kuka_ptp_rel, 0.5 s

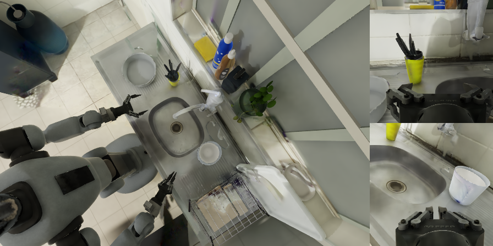R joints -118 52 42 129 4 -9 -14, 351 -232 81, 81 36 -46, 54 -76 35, 12. L joints 109 -73 -34 -130 -16 13 -3, 423 223 128, 96 -13 -25, -13 -99 0, 102. Camera 509 -86 1042, 6 8 -99, 85 -53 1

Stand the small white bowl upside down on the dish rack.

R: PTP_REL {A1 19.57, A2 -16.74, A3 -7.44, A4 0.17, A5 -1.91, A6 -17.59, A7 -11.36}
R: GRIP(11.0)
